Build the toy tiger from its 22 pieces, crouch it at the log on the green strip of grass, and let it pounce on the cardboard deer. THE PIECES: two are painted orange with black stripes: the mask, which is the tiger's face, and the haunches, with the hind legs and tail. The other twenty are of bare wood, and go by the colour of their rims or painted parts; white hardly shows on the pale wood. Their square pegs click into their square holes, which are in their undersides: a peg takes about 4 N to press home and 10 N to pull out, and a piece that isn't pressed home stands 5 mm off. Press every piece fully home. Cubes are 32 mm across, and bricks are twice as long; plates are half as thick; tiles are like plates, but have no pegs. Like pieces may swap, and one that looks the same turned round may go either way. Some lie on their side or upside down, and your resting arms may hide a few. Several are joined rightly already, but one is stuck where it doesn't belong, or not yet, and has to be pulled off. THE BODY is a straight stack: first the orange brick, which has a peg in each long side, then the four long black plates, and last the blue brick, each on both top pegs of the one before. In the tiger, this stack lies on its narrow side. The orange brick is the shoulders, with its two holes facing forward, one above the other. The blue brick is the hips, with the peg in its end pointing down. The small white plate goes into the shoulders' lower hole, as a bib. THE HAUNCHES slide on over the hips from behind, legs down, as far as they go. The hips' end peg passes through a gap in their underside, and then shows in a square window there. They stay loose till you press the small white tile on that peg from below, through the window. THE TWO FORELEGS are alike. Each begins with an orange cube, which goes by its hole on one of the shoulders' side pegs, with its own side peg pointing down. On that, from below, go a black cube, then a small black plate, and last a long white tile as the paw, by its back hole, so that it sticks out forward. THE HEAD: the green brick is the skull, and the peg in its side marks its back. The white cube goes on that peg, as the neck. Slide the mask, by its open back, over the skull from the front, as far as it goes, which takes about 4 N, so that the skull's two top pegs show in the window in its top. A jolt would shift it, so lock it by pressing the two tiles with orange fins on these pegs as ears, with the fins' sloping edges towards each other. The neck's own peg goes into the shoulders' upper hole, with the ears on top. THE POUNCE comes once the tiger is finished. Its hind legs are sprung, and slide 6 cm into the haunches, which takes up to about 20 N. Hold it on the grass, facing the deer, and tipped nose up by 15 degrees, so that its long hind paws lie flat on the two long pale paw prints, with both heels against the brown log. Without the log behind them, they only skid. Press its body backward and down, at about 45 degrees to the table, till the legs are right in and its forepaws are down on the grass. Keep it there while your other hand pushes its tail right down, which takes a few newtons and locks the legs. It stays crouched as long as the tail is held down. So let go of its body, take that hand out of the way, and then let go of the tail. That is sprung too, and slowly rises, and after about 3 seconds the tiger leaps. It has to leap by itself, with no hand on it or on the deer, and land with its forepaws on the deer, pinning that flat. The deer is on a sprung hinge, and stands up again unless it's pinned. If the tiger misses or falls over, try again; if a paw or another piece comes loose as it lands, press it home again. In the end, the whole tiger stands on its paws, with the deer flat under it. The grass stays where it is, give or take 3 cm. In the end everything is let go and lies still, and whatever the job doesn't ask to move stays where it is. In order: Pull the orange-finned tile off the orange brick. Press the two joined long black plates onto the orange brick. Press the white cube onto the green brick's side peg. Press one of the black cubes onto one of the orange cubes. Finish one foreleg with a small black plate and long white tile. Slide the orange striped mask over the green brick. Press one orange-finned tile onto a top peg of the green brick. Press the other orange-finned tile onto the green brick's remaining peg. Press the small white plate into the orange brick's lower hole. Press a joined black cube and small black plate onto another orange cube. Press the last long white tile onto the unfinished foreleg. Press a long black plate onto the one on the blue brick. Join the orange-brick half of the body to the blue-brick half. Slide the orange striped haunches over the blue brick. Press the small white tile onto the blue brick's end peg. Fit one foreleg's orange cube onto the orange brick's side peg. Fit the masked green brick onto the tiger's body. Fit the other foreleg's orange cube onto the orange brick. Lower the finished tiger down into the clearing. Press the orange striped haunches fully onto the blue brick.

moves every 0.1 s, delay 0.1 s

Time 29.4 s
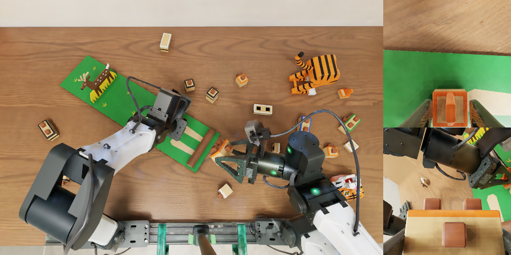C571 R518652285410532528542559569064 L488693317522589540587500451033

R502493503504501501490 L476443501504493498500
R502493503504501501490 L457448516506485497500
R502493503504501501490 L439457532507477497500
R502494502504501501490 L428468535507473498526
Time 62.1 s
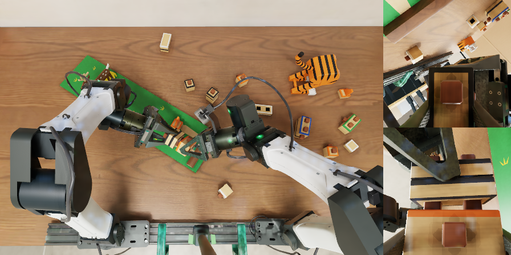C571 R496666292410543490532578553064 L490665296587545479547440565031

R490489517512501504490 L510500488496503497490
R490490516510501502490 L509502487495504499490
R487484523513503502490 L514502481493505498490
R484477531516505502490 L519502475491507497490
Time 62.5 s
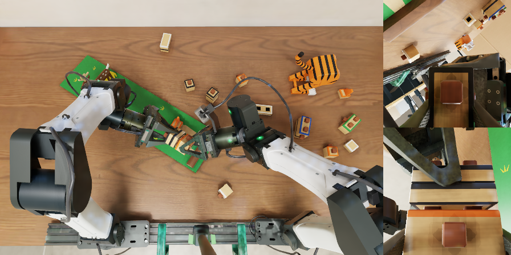C571 R495665293409541492530577556064 L490664296588543480545439565031

R485477532516505502490 L519502474491507497490
R485476532517505502490 L518503475490506498490
R485476532516505503490 L517503475490506497490
R485476532516505503490 L517503475490506497490
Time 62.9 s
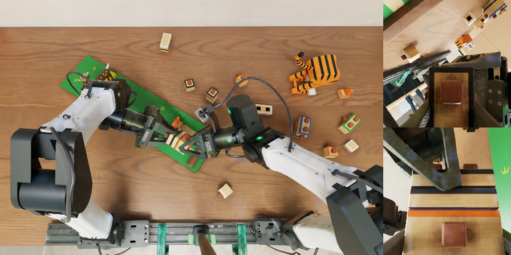C571 R495665293409541492530577556064 L490664296588544479546439565031

R485476531516505502490 L518503475490506497490
R485475532516505502490 L518502475490506497490
R485475532516505503490 L518502475490506497490
R485475532516505503490 L518502475490506497490
R488480526513504502490 L514502480491504498490
R491485521511503501490 L510503484493503499490
R494493511505501501490 L503504492495501500490
R499502502500499500490 L495505500498499502490
R500503501 L495505501
R500504498500498500490 L495505502499499502490
R499504498 L496505501
R499504498 L496504501
R499504498 L496504500
R499504498 L496504501
R499504498 L496505501
R499504498 L496505501
R499504498 L496504501
R499503498 L496504501
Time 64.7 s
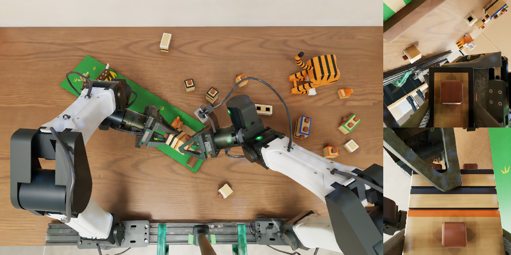C571 R494666293409541492530577556064 L490664296587544479547439564031

R500502499 L497504501
R500502499 L497503501
R500502499 L497503501
R500502499500499500529 L497503501
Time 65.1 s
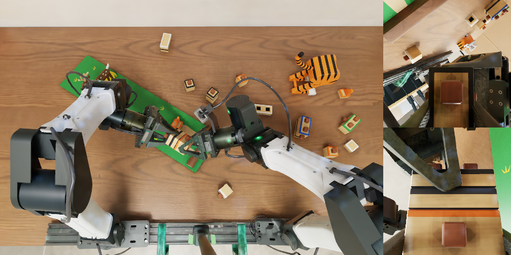C571 R494666293409541491530577556064 L490664296587545479547439564031

R500502499500499500529 L497503501
R500502499500499499523 L497502501
R501505502499502497500 L500497503498497497490
R501506504499503497500 L502496503498497496490
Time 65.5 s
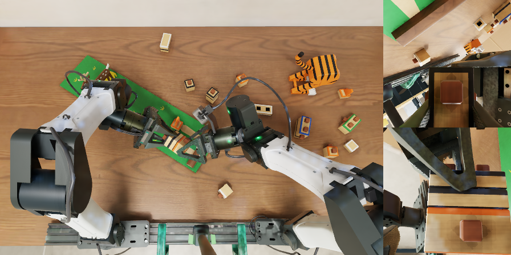C571 R494665292408538488525577559091 L489666295584550477552442563031

R501506505498504496500 L503495503498497495490
R501506505498504496500 L503495503498497495490
R501506505498504496500 L503495503498497495490
R509503506498504496500 L503495503499497495490
R518499506498504496500 L503495503499497495490
